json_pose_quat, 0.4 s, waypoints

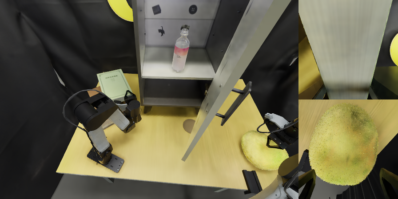R 371 -425 164, 3 -1 -100, 80 -60 3, 97. L 346 349 151, 73 68 -3, 6 -2 100, 40. Camera -111 1 781, 58 26 -77, 41 -91 0
{"right": {"position": [0.371, -0.425, 0.164], "rotation": [0.009, 0.895, 0.445, 0.012], "gripper": 0.097}, "left": {"position": [0.346, 0.349, 0.151], "rotation": [0.260, 0.306, 0.650, 0.645], "gripper": 0.040}}

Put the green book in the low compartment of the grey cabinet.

{"right": {"position": [0.370, -0.425, 0.162], "rotation": [0.003, 0.897, 0.443, 0.005], "gripper": 0.098}, "left": {"position": [0.342, 0.351, 0.202], "rotation": [0.274, 0.256, 0.635, 0.676], "gripper": 0.000}}
